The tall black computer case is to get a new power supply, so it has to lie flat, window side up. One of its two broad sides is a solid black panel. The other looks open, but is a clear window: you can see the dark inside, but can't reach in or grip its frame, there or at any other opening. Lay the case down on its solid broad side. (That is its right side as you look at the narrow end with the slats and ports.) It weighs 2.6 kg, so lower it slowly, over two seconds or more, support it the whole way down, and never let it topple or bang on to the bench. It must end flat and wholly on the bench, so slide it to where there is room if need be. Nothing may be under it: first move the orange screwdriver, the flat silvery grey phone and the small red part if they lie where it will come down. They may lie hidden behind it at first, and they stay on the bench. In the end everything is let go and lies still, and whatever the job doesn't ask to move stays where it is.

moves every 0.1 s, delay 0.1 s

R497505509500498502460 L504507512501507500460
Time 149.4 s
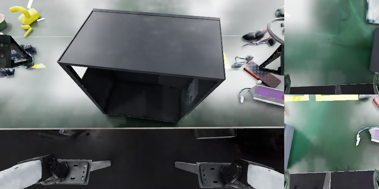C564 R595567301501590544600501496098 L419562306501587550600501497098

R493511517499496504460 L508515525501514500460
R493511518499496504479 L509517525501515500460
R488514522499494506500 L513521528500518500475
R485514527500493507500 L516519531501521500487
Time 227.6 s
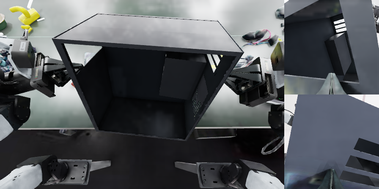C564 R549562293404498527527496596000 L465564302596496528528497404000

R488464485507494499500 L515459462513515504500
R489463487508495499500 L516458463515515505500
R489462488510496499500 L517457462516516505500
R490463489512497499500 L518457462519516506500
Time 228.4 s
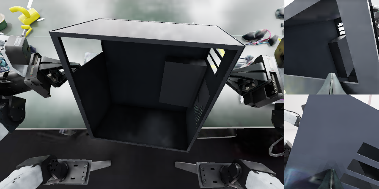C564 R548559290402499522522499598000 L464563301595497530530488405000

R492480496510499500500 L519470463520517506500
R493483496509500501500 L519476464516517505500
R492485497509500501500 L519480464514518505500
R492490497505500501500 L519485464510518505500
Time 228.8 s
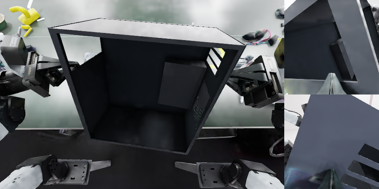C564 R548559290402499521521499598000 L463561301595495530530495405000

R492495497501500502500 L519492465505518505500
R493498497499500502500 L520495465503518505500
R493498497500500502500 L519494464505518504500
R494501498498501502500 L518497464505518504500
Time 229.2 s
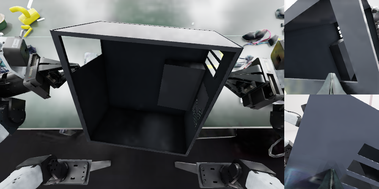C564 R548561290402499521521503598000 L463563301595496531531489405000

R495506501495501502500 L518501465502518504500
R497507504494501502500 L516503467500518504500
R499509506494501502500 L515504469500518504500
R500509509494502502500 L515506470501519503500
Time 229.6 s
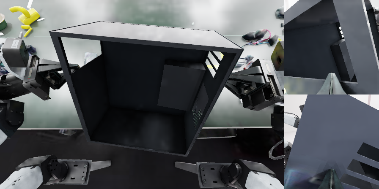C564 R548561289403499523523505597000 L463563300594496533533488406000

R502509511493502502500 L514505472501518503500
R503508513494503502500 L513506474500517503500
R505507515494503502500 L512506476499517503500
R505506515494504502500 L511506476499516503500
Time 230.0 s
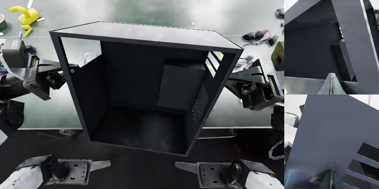C564 R548561289403499523523505597000 L463563300594496533533489406000

R505506515494504502500 L511506476499517503500
R505506514494504502500 L511505476499517503500
R505506514495504502500 L512506476498517503500
R505506514495504502500 L511506476498516503500
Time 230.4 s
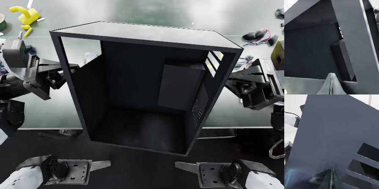C564 R548561290402499522522505597000 L463563300594496533532489406000

R505506514495504502500 L511505476499516503500
R505506514495504502500 L511505475499516503500
R505506514494505502500 L511505476499516503500
R505506514494505502500 L511505476499516503500
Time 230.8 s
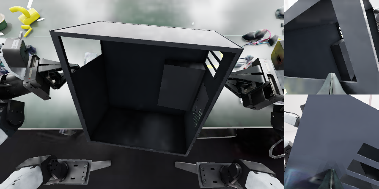C564 R548561290402499522522504598000 L463563300594496533532489406000

R505506513495505502500 L511505475499516503500
R505506513497505502500 L511505475499516503500
R505506513496505502500 L511505475499516503500
R505506513495505502500 L511505475499516503500
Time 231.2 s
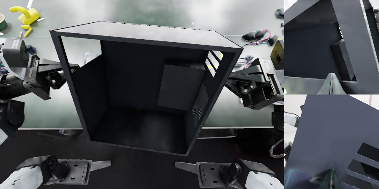C564 R548561290402499522521505598000 L463563300594496533532488406000

R505506513495505502500 L511505475499516503500
R500500500500500500500 L500500500500500500500
hold
R501502503
R501503503
R500503502498500500500 L503501496500503500500
R499503501498499500500 L504501493500504501500
R498503500 L506501491500506501500
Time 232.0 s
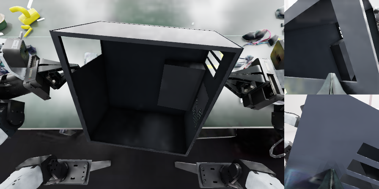C564 R548561290402499522522505598000 L463563300594496533532489406000

R498503500498498500500 L507500489501507501500
R498503500 L507501490501507501500
R498503500498497500500 L507501490500507501500
R498503500498497500500 L507501490500507502500
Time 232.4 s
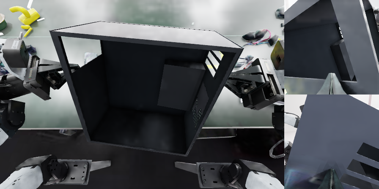C564 R548561290402499522522505597000 L463563300594496533532489406000

R498503500498497500500 L507501490500507502500
R498503500498497500500 L507500490501507502500
R498503500498497500500 L507500490502507502500
R498504500497497500500 L507500490502507501500
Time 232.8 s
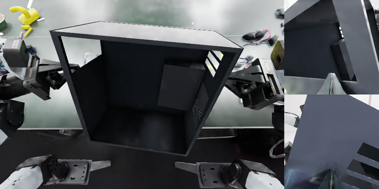C564 R548561290402499522522505597000 L463563300594496533533488406000

R498504500497497500500 L507500490502507501500
R498503500497498500500 L507501490501507501500
R498503500498497500500 L507501490500507501500
R498503500498497500500 L507501490500507501500
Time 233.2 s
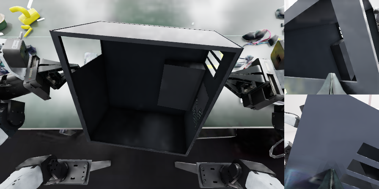C564 R548561290402499522522505597000 L463563300594496533532489406000

R498504500497497500500 L507501490500507501500
R498504500497497500500 L507501490500507501500
R498504500497497500500 L506501490500507501500
R498504500497498500500 L506501490500507502500
R498503499497498500500 L507501490500506502500
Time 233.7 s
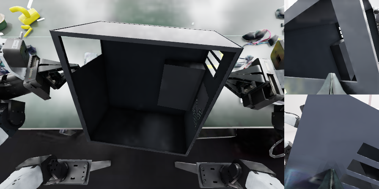C564 R548561290402499522522505597000 L463563300594496533532488406000

R498504499497497500500 L507500489502506502500
R498503499497497500500 L506500490503507502500
R498503499497498500500 L506501490502507501500
R498503500497498500500 L507501490502507501500
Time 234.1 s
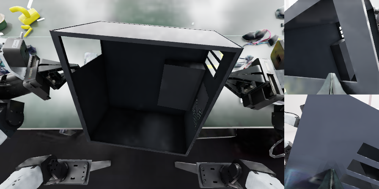C564 R548561290402499522522505597000 L463563300594496533533488406000

R498504499497498500500 L507501490500507501500
R498503499497497500500 L506501490500507501500
R498503499498497500500 L506501490500507501500
R496503497493500502500 L509500486499513503500
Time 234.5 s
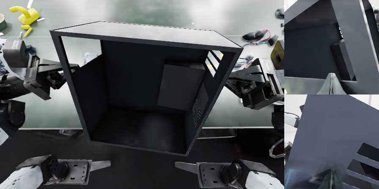C564 R548561290402499522522505597000 L463563300594496533532489406000

R494502495489503504500 L512498482499519504500
R494502498489502503500 L513497485499519503500
R494501502492499502500 L514497488499518503500
R494501508495494501500 L516497493497518502500
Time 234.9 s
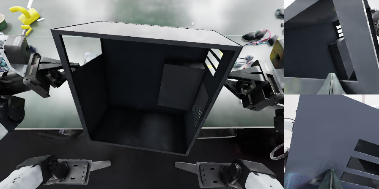C564 R548561291404498529528515595000 L463563301596497529528486405000

R494500512494492501500 L517496497496517501500
R493500515491491501500 L519496501496517500500
R492500517489491501500 L520496502494518500500
R492501519489491501500 L521495504492518500500
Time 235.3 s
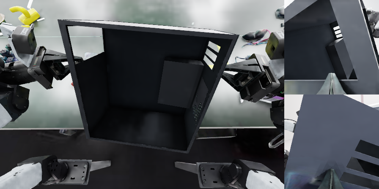C564 R549561297404498529528520594000 L464563308597497525525481405000

R490501519490490501500 L523495505491518500500
R489501519490490502500 L524495506492518501500
R488501519491490502500 L525494507493518501500
R487501518490489502500 L526493507495518501500
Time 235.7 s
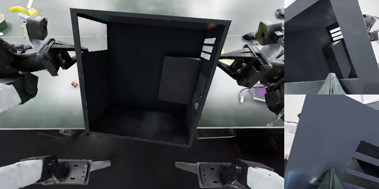C564 R550562306404498528527528592000 L466565316597497523521470407000

R485501517489489502500 L527493507495518501500
R484501516490488501500 L528492506496518500500
R482500515491488501500 L529491506497518500500
R481500515493487501500 L530491507496518500500
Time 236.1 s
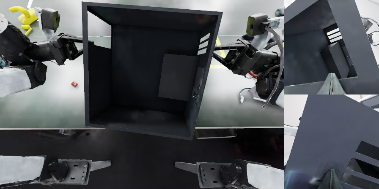C564 R552566318404498529525542587000 L467568327598498519516459410000

R480500515494487501500 L531490507495517501500
R478500514493487500500 L532489507496516501500
R476499513493487500500 L533488506498516501500
R475499512496486500500 L534487506499516500500
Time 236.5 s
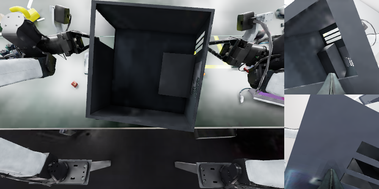C564 R553570327404498528523553581000 L469572337599498515512447416000

R474499512498486500500 L535487507499515500500
R473499512497486501500 L535487507499514500500
R472499511497487501500 L536485507499513500500
R471499510495487501500 L537485507500512500500
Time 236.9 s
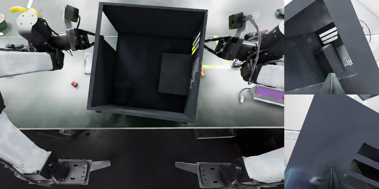C564 R554576336404498527521560577000 L470577345599498511507438422000

R470499510495487500500 L537484507501511499500
R469499509496487500500 L538483507502510499500
R468499509497487500500 L539483507501509499500
R467499508498487500500 L539483507501509499500
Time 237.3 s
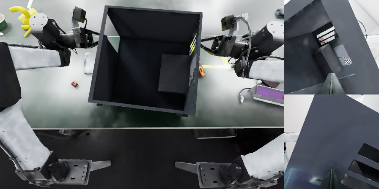C564 R555581343404499526518569570000 L471583352600498508505431428000

R466499508498487501500 L540483507502509499500
R466500507499488501500 L541483506502508499500
R465500506498488501500 L541483505503508499500
R465499504497488500500 L542481504504508499500
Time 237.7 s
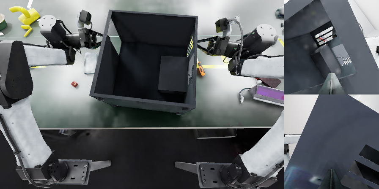C564 R556588350403499525516575565000 L472589358600499507504424435000

R464498504497488500500 L542481504504508499500
R463497503499488500500 L542480503504508499500
R463497502501488500500 L543480502505508498500
R463496501502488500500 L543478501506507498500
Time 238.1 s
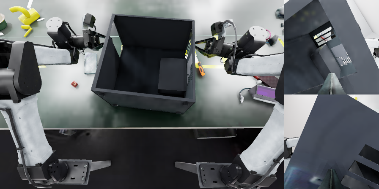C564 R557593354403499525514581557000 L472594363600499506503420441000

R462495500502488500500 L543477500504507498500
R462493499502488500500 L543476499504507499500
R462493498503488500500 L543475499505507499500
R461492498504488499500 L544474498509507499500
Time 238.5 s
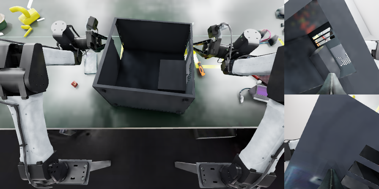C564 R557598357403499525513584552000 L473599366600499506502415447000

R461492498505488499500 L544474498512507498500
R461492498507488499500 L544474498512507498500
R461492498509488499500 L544474498510507498500
R472496500503492500500 L535482499504505499500
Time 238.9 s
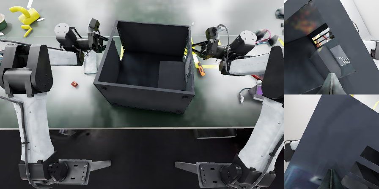C564 R557601359403499524512586550000 L473602367600499505502415447000

R480501502498495500500 L527490501500502499500
R485504504495498501500 L523495502499501499500
R492504504497500501500 L516495503499498499500
R497504505497503501500 L510496505499496499500
